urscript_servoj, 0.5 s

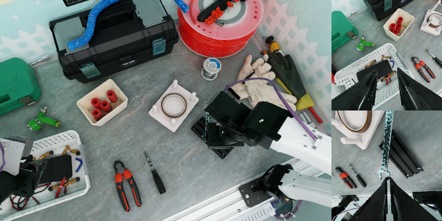R joints 29 72 54 -60 -8 50, 200 -170 106, 10 20 -97, -34 -91 -23, 6. L joints 9 77 73 -59 23 38, 317 290 201, 47 -33 -82, -57 -82 0, 40. Camera 142 11 753, 29 -13 -95, -39 -92 0
servoj([0.5002, 1.2635, 0.9433, -1.0527, -0.1366, 0.8686]) # right
rq_move(238) # right
servoj([0.1514, 1.3442, 1.2677, -1.0337, 0.3954, 0.6712]) # left
rq_move(147) # left

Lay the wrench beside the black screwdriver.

servoj([0.8153, 1.3558, 0.9771, -0.9961, -0.1014, 0.9183]) # right
rq_move(255) # right
rq_move(145) # left
